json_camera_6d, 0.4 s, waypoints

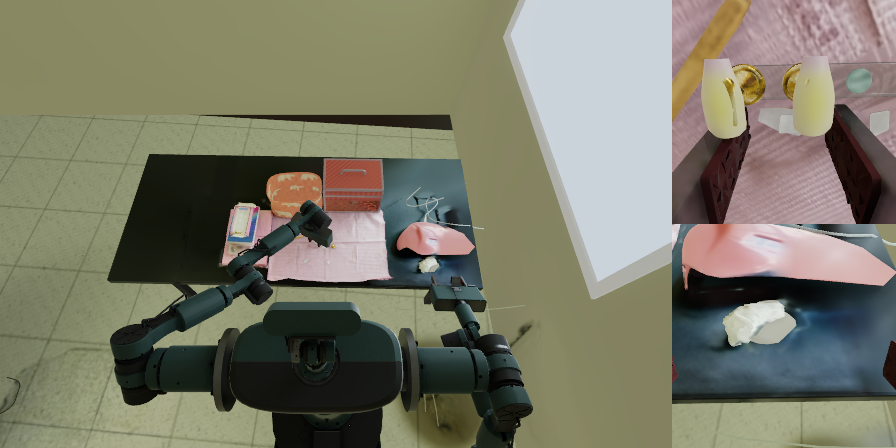R 376 189 1245, 0 -41 91, 100 4 2, 86. L -81 68 1432, 4 43 90, 85 46 -26, 32. Camera 1308, 0 -48 -88
{"right": {"position": [0.376, 0.189, 1.245], "rotation": [0.039, -0.913, -0.406, 0.999, 0.035, 0.015], "gripper": 0.086}, "left": {"position": [-0.081, 0.068, 1.432], "rotation": [0.523, -0.776, 0.353, 0.851, 0.457, -0.257], "gripper": 0.032}}

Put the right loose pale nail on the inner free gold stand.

{"right": {"position": [0.377, 0.186, 1.243], "rotation": [0.038, -0.913, -0.406, 0.999, 0.035, 0.015], "gripper": 0.086}, "left": {"position": [-0.082, 0.069, 1.433], "rotation": [0.523, -0.775, 0.355, 0.851, 0.457, -0.256], "gripper": 0.014}}
